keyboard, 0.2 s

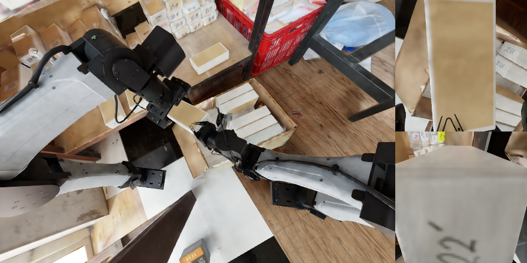R -79 450 161, -75 28 60, 21 96 -19, 40. L -127 371 205, 9 98 17, 58 -19 79, 98. Camera 567, -14 94 30, 99 15 0

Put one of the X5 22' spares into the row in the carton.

R> x26 L> d1 r6 s7 i1 q1
